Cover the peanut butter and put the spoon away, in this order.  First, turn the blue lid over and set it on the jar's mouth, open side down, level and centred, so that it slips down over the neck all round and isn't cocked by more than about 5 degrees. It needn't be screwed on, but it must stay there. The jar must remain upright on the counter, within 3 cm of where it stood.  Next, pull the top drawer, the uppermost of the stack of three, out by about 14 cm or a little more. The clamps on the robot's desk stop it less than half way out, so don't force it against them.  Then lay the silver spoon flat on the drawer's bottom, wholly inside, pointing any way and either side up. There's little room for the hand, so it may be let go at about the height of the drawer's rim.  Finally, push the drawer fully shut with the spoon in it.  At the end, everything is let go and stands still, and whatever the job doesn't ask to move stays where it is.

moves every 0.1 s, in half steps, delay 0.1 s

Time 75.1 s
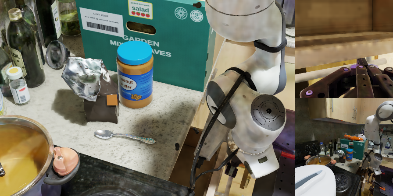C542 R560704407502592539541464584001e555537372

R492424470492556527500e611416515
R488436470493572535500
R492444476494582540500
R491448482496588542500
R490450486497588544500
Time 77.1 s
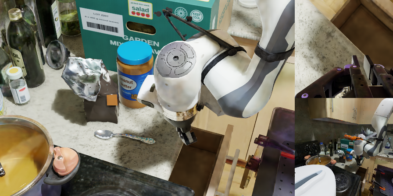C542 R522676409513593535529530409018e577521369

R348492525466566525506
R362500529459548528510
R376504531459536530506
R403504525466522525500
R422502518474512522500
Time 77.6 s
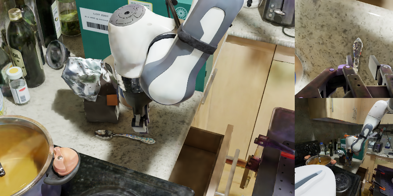C542 R499675412508599509486510402032e569526374

R446500512485504516500
R461496506492498511500
R471494504496496510500
R475492502496496510500
R477490505496496510500
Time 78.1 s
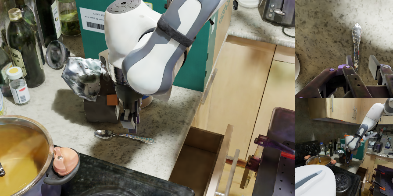C542 R494676413504600501480502402032e566528378

R479490507496496510500
R478490509499496508500
R478490509499496508500
R478490509499496508500
R480490509499496508500
R480490509499496508500
R480490509499496508500
R480490509499496508500
R480490509499496508500
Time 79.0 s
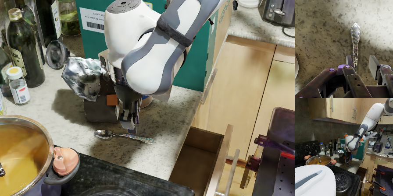C542 R493676413503600501480501402032e566528378

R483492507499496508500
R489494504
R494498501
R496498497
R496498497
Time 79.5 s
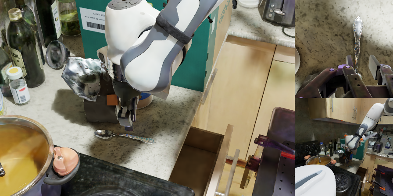C542 R491675414500600500482501402032e567528379

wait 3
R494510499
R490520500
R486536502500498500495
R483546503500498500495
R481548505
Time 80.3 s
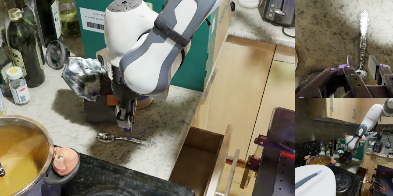C542 R490677414500600500482500402029e565530379

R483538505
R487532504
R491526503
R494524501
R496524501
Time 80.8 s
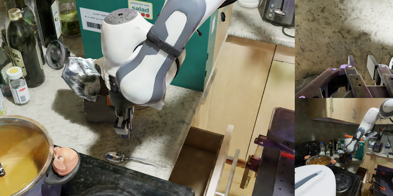C542 R488684414500600500483500401027e560534381

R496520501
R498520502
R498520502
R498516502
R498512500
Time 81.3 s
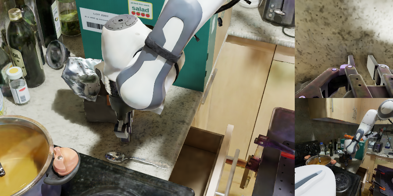C542 R488688415500600500483500401027e559536382

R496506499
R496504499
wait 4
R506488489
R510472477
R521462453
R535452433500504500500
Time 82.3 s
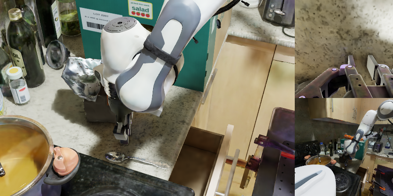C542 R487688413499600500483500401027e558536382

R544450422500508498500
R548456423500510498505
R547464430502510498505
R543472444502510500500
R539478455502510500500
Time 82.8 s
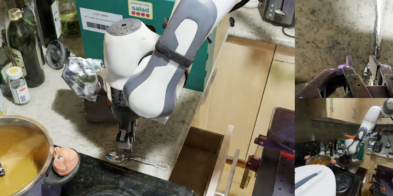C542 R491683402500600499481499402032e562531377

R536482465502508500500
R531482470502508500500
R526482476502506500500
R522482477502506500500
R522482475502506500500
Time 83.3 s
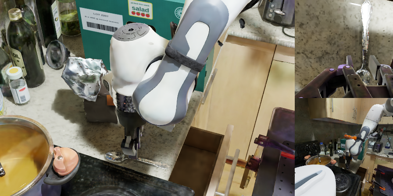C542 R494683397500600499479499402032e564529375

R522482473502506500500
R522482473502506500500
R519482479
R519484485
R516484488
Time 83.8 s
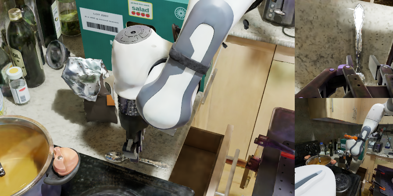C542 R495683395500600499477499403032e565528374

R516484490
R516484490
R516484490
R516484490
R513486492
R510488498
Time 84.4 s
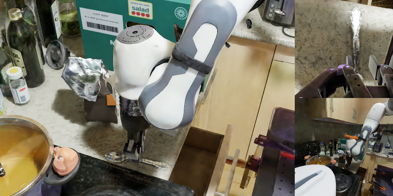C542 R496682393500600499476499403032e566527373

R508494503
R505498507
R503502509
R501502508
R501502508
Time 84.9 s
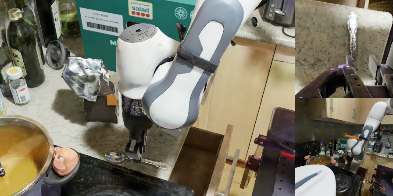C542 R497680392499600499475499403032e568526372

R501502506
R501502506
R501502506
R501502508
R501502508
R499502506
R499502506
R499502504
R499502506
R496510510502492498495
R496516514502486498495
R494526513502486498500
R494534513502490498500
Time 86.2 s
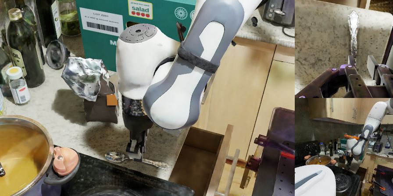C542 R497680393499600500477500403027e567526372

R494540513500492498500
R494542513500494498500
R492538515500494500500
R490536515500494500500
R490534515500494500500
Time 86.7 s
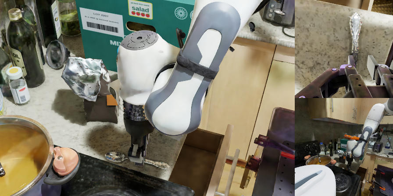C542 R498684392499600500479500402027e565528373

R490532515
R490528515
R487524516
R487520516
R487518516
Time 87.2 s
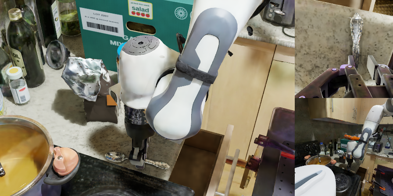C542 R498686392499600500480500402027e563529373

R487516516
R490516515
R490516515
R490518515
R490516515
R490516515
R490516515
R490516515
R490516515
R490516513
R493514509
R495508503
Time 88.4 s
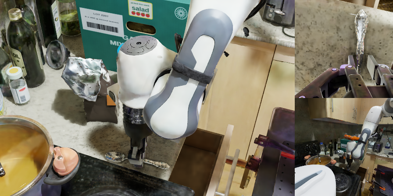C542 R497688394499600500481500402027e562530374

R496504499
hold
hold
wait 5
R500500498500500500473
R500500498500500500473
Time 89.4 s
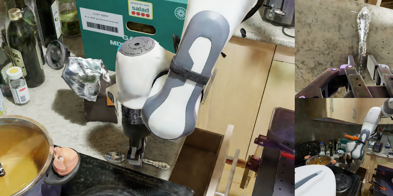C542 R496689395499600500482500402025e561531375

R502500498500500498477
R504502501500502498487
R504502501500502498493
R504502501500502498493
R504502501500502498493
R504502501
R504502501
R504502501
R504502501
R504482501
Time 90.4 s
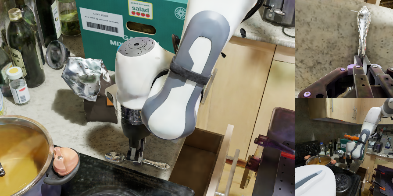C542 R496688394499600500482500402008e562531375

R504464501
R510440502500496498493
R514416504500490500493
R529422507500474502493
R545438509500460502493
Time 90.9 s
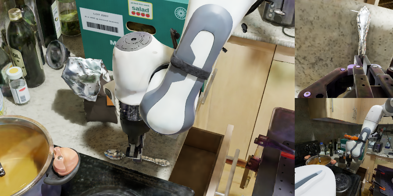C542 R496684395500600500484500401008e564529374

R562458508500452500493
R570474505500448500493
R568480503498444502493
R564480502497442504493
R560478503499442506493
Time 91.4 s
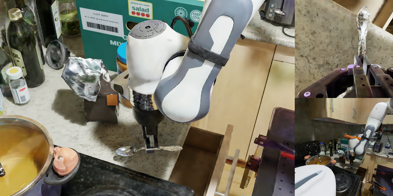C542 R505681397502600500513499401008e571525375

R558478505501442506493
R556478505501442508493
R554478504501444508493
R556478507501444508493
R555480509501442508493
